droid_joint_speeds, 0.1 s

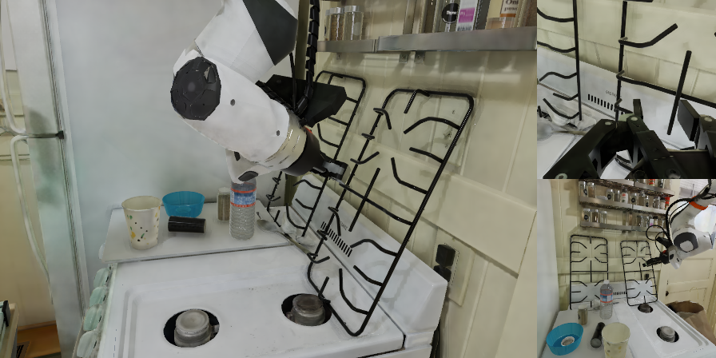R joints 18 0 -23 -130 110 155 58, 653 -29 264, 83 32 -46, 33 -94 -6, 39. Camera 255 -537 460, 44 84 -32, 89 -45 5

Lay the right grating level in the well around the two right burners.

[-0.03, 0.06, -0.02, 0.06, 0.14, 0.00, -0.01, 0.55]
